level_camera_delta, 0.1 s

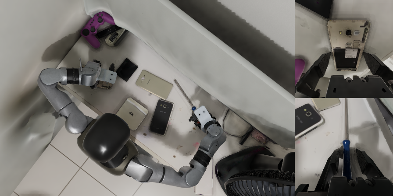R 206 1358 93, -31 76 58, 84 -7 54, 39. L -219 1357 244, -6 100 1, -22 0 -98, 82. Camera 1372, 0 99 11, 100 0 0

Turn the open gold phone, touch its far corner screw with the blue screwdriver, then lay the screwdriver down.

R497505499499499501499 L500505499499500500500
